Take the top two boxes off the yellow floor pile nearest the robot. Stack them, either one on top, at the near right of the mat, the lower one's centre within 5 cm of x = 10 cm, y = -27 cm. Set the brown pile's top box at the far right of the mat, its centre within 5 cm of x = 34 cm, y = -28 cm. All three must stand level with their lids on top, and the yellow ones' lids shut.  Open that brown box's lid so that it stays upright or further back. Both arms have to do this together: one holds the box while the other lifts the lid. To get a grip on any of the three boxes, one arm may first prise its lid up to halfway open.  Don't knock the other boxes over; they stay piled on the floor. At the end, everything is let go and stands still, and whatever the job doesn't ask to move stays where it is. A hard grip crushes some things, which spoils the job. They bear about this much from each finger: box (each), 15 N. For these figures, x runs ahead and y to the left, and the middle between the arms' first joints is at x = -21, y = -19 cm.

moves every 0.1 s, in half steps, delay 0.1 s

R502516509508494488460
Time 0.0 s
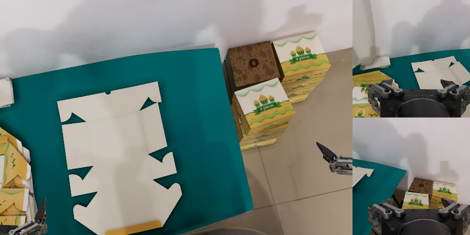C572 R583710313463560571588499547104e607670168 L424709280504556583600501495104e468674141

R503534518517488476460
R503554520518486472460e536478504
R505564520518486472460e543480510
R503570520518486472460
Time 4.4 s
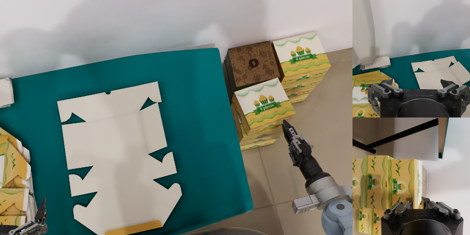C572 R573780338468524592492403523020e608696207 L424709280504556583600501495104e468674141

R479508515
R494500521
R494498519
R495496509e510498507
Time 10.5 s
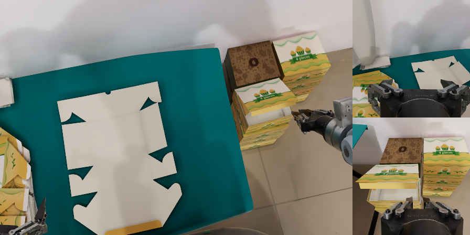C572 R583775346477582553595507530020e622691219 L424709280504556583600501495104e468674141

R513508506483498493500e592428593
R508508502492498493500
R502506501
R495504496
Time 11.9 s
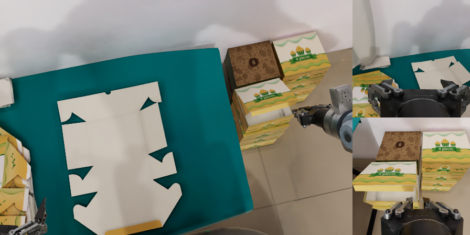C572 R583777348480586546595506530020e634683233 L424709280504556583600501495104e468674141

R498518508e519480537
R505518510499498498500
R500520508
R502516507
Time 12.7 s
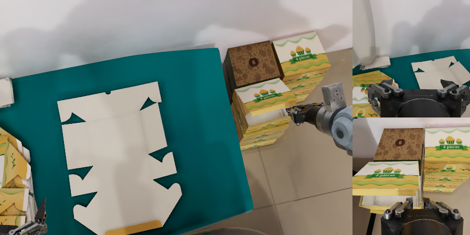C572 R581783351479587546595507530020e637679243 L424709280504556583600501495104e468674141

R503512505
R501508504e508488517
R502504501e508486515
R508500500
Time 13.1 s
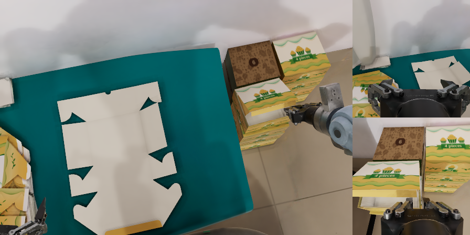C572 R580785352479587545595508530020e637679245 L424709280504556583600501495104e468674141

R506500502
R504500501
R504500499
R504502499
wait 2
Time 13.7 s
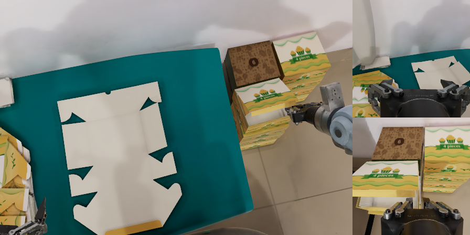C572 R581785352480587545595507530020e637678246 L424709280504556583600501495104e468674141

hold
R500500500500498500485
R500500500500498500485
R502498501500500500491
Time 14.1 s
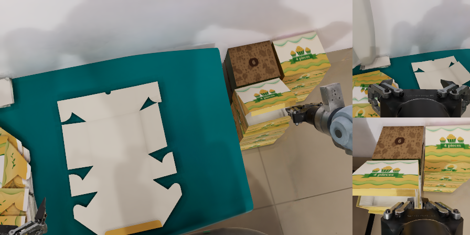C572 R581785352479587545595507530009e637678246 L424709280504556583600501495104e468674141

Re508490509
R501490496e514480508
R500484492
R498462485
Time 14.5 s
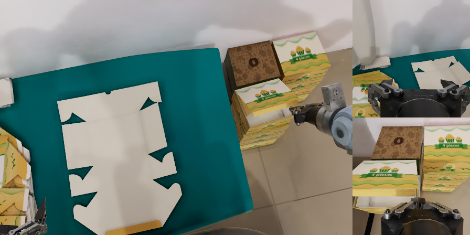C572 R582784352480587545595507530002e639675247 L424709280504556583600501495104e468674141

R498446477
R500426479e544438498
R496416478e547428503
R494412477
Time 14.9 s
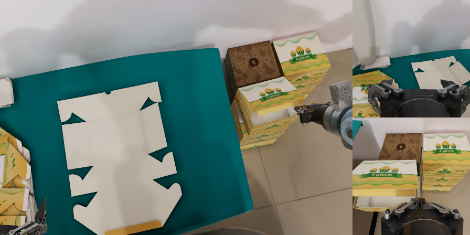C572 R583772348480587545595507529002e645667246 L424709280504556583600501495104e468674141

R491414474
R495414476
R496414476e535408510
R494420477e531402515
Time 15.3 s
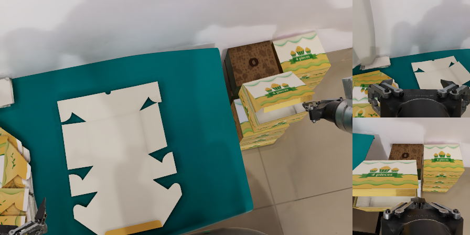C572 R583755344480587545595507529002e653653245 L424709280504556583600501495104e468674141

R496426478
R494458484
R496486493
R498504493
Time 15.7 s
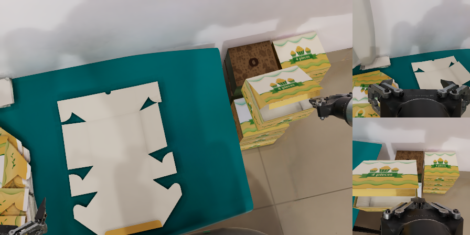C572 R583743342479586546595507530002e657639248 L424709280504556583600501495104e468674141

R499502496
R499502496
R499502496
R499502496
R499502496
hold
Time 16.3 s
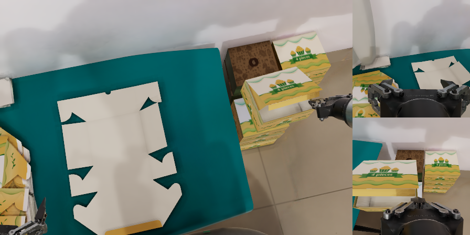C572 R582743341479587545595507530002e657639248 L424709280504556583600501495104e468674141

hold
hold
R479500479
R458500459501502498500
R458502465
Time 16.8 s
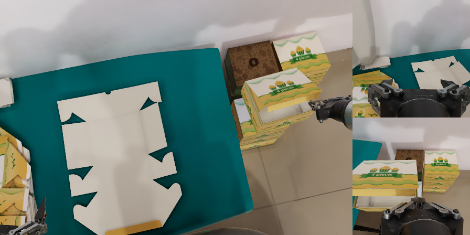C572 R581743339481587546595505529002e657639247 L424709280504556583600501495104e468674141

R454500464
R455500460500502500500
R442500450
R442500450499502502500
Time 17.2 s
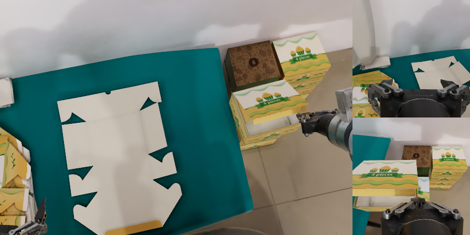C572 R573744331482587546596505528002e656644246 L424709280504556583600501495104e468674141

R442498450
R440500449e486538498
R443500452500500500500e484540499
R442498454
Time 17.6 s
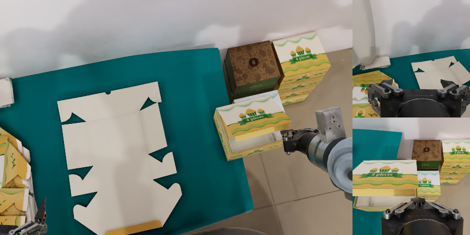C572 R563744321483587546596505527002e653652244 L424709280504556583600501495104e468674141

R439496453501502502500
R442496454
R442498450500502500500
R449500454
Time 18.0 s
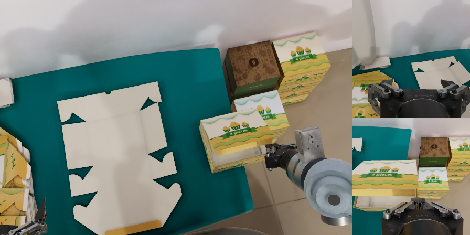C572 R553744312485587547597503525002e648663242 L424709280504556583600501495104e468674141

R454500464e475538499
R466502474500502500500e478530504
R467502476
R474500482
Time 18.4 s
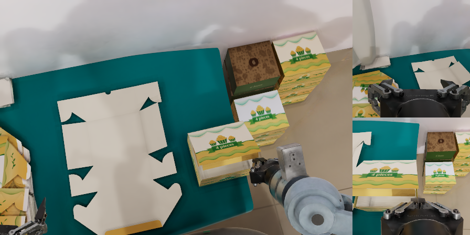C572 R545745305486587547597503524002e643671241 L424709280504556583600501495104e468674141

R484508491
R490512497502502501500
R495516496
R495516496
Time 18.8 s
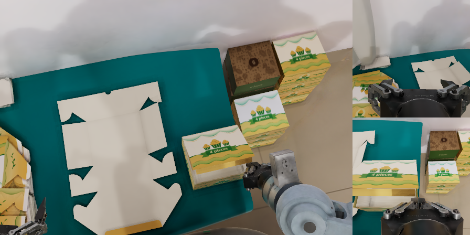C572 R543746303486587548597503523002e641675240 L424709280504556583600501495104e468674141

R497514497
R496514499498504499500
R498514499
R496508501e493506508
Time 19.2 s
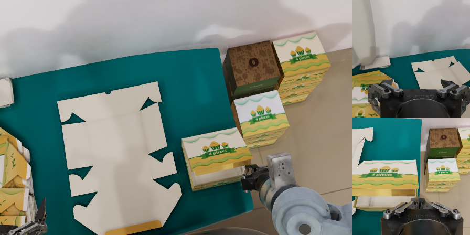C572 R542749302487587547598503522002e640676240 L424709280504556583600501495104e468674141

hold
hold
hold
hold
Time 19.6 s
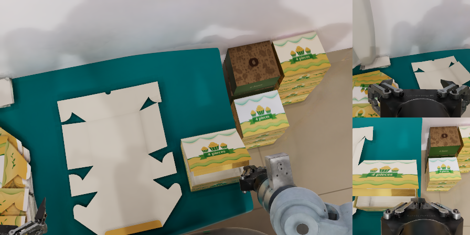C572 R542749302487587547598503522002e639677240 L424709280504556583600501495104e468674141

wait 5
R500500500501500498517
R500500500501500498517
R496500499500500500513
R498500499
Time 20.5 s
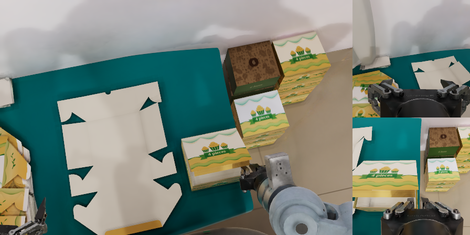C572 R542749303488587547598502521017e639677241 L424709280504556583600501495104e468674141

hold
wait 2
R504492495
R503482488
R505472483492500500500
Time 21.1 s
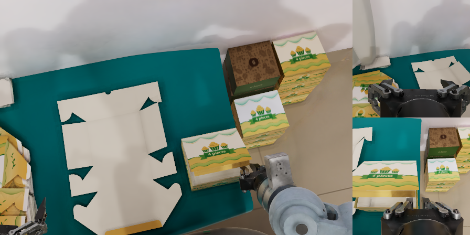C572 R542748302488587547598502521019e639677241 L424709280504556583600501495104e468674141

R505468483484500497500
R529470506479498494500
R548478520472496490500
R547462545471496485500e503468592
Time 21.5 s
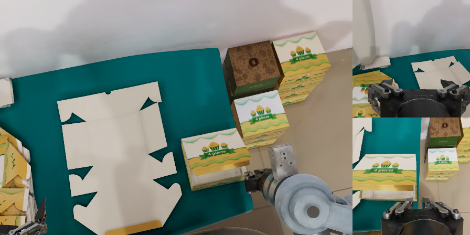C572 R546745298490594532597502523019e640674246 L424709280504556583600501495104e468674141

R521446556470496487500e498428660
R501436567488498492500
R500436566502500494500
R468454530e480434598
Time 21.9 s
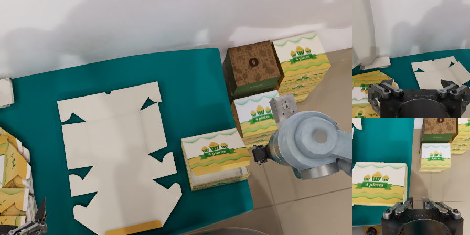C572 R549735306496599516597500525019e639664269 L424709280504556583600501495104e468674141

R451468517e464440602
R442496498
R441514489
R466538482e466498538
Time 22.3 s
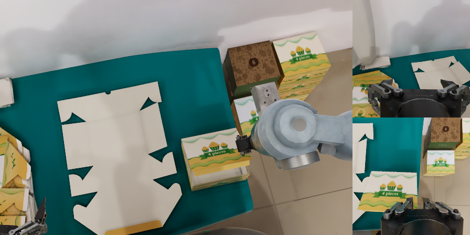C572 R539731308496599517597500524019e633656284 L424709280504556583600501495104e468674141

R491544489e488488521
R506542493
R504528495
R502524494
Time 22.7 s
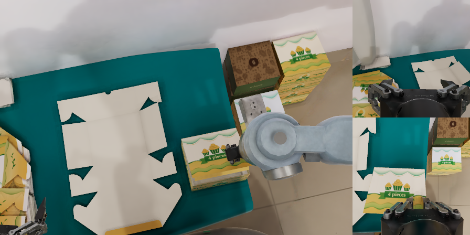C572 R536739307496598517597499525019e630655289 L424709280504556583600501495104e468674141

R502522492e496482515
R503522490e494476519
R504514499
R504514499
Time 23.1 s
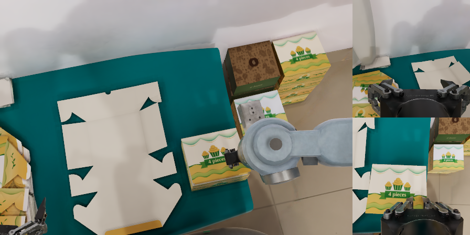C572 R536743305496599517597499525019e629654291 L424709280504556583600501495104e468674141

R501510498
R501512496e494486515
R500514494e491482518
R502510499
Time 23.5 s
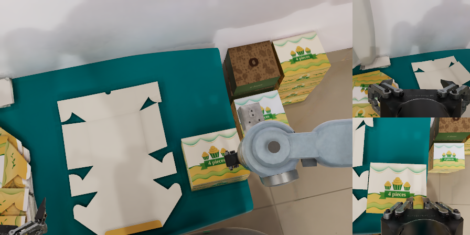C572 R536745305496599517597500525019e629652292 L424709280504556583600501495104e468674141

R501506498
hold
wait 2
R507486510510490493500
R517470520519478485500
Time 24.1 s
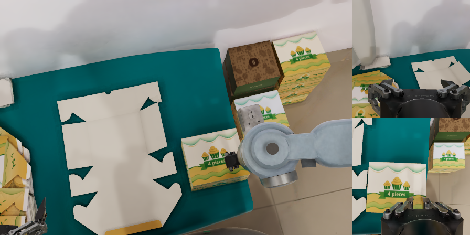C572 R537746305498598518597498526019e628651293 L424709280504556583600501495104e468674141

R532472526522474481500
R550482535523474484500e513464504
R540494520513486489500e513464504
R543494523514486487500
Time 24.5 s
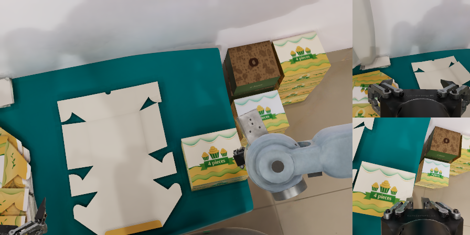C572 R544741311504594533590482539019e629647294 L424709280504556583600501495104e468674141

R551494533519478485500
R544498521512486489500
R543502519512486489500
R551500533521478485500
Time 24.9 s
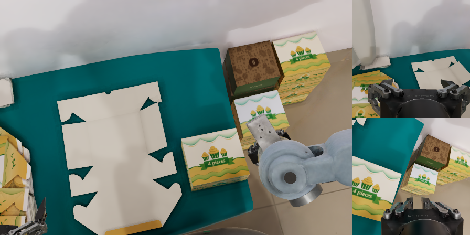C572 R551741317507590544583470547019e632643292 L424709280504556583600501495104e468674141

R545504517512486489500
R542512512510486488500e515482490
R550514527519480485500e517484486
R547516518512488487500
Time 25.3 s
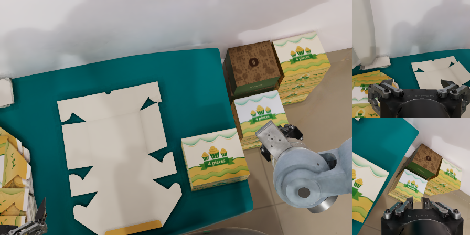C572 R559741323508583556573457553019e636641289 L424709280504556583600501495104e468674141

R544528513512488487500
R546538522519478485500
R544538505510488486500
R541542501512488487500
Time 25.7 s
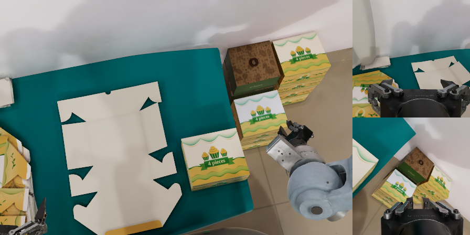C572 R567746327508575566562444556019e638641287 L424709280504556583600501495104e468674141

R532550511519480485500
R536550498510488486500
R529548502512486487500
R527554508519478485500
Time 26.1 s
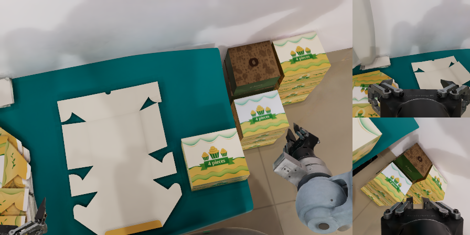C572 R572754329506566575551434555019e636645287 L424709280504556583600501495104e468674141

R532550499512486487500e498536485
R533548501512488487500e500540477
R531554509519482485500
R530548503512486487500
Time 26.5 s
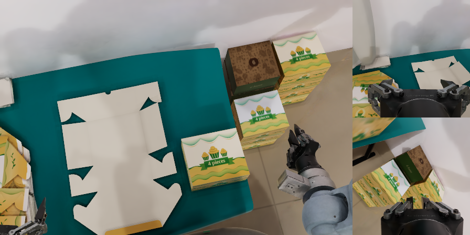C572 R576763330501557582537423552019e634652285 L424709280504556583600501495104e468674141

R532548503513486485500
R528554510521480485500e489554474
R529548502514486487500e499546466
R536552504513488485500
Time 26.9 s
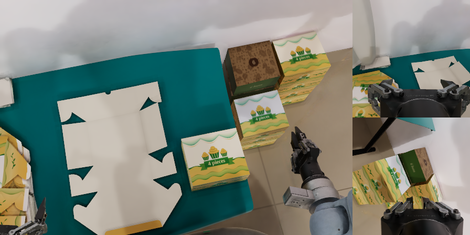C572 R580773331495547588524415547019e631661283 L424709280504556583600501495104e468674141

R523552515519482485500
R525546507514486487500e485546473
R521540506512488489500e493540467
R515538513513490489500
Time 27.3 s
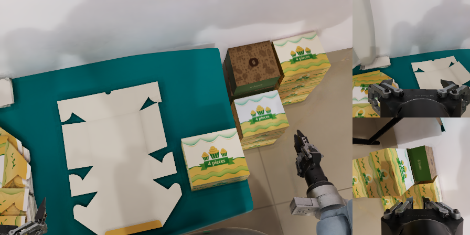C572 R583782332488538592512409540019e627670279 L424709280504556583600501495104e468674141

R511538512512490489500
R507528510511490491500
R508520507508494494500e498524472
R505518504506494493500e501522469
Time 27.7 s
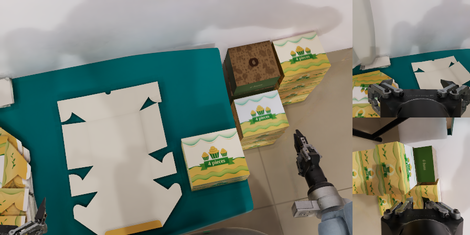C572 R584788334483532593504406533019e623677276 L424709280504556583600501495104e468674141

R511514505508494494500
R508514507509492492500
R503512505508492494500
R501512502506494493500
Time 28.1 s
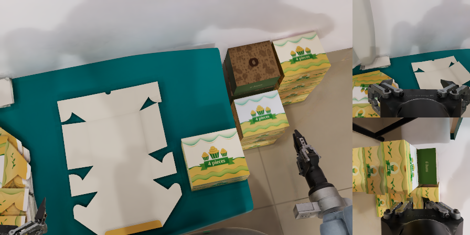C572 R584791335480528594498404528019e622682272 L424709280504556583600501495104e468674141

R503514503506494493500e495520474
R501510502506494495500e500518471
R512506501
R506500500
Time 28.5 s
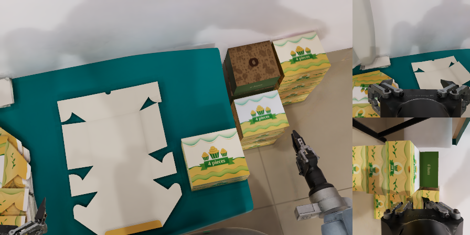C572 R584793336476525594494403524019e620685268 L424709280504556583600501495104e468674141

hold
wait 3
R479508500
R458514500
R442518500
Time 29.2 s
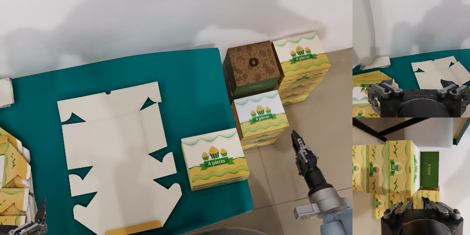C572 R582794336477525594493403524019e619686268 L424709280504556583600501495104e468674141

R448518500
R451518503e477524479
R451518505e478524477
R473512513
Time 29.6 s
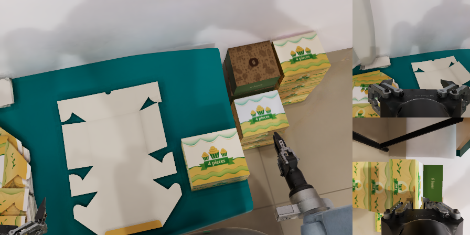C572 R570798336476525594494403524019e614690266 L424709280504556583600501495104e468674141

R486506519
R497500524
R494496527
R493496523
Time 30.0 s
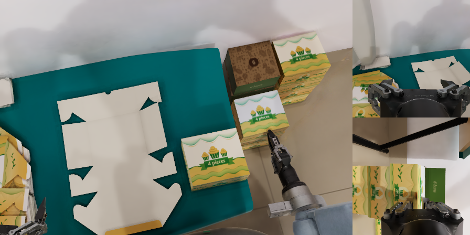C572 R568799338477525594493403524019e611692265 L424709280504556583600501495104e468674141

R495496517e502502494
R499494512e509500492
R507492506
R508494502
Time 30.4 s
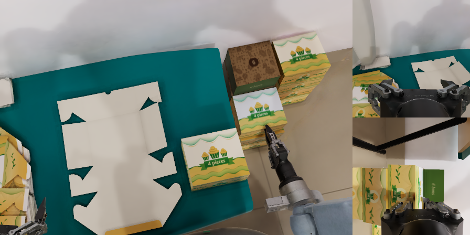C572 R566798341476525594494403524019e611692265 L424709280504556583600501495104e468674141

R499494502
R499492504
R502490507
R502492507
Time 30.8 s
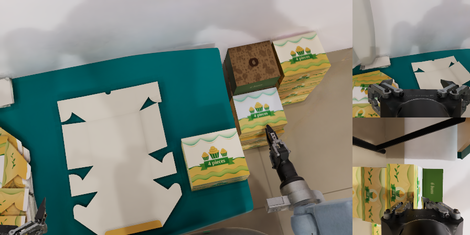C572 R566797341477525594494403524019e613691266 L424709280504556583600501495104e468674141

R501492504
R501492504
R501492504
R500494506e509498492
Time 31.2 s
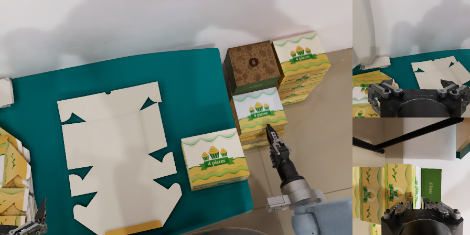C572 R566796341477525594494403524019e614690266 L424709280504556583600501495104e468674141

R500496508e507500492
R506492508
R505484506
R500474506
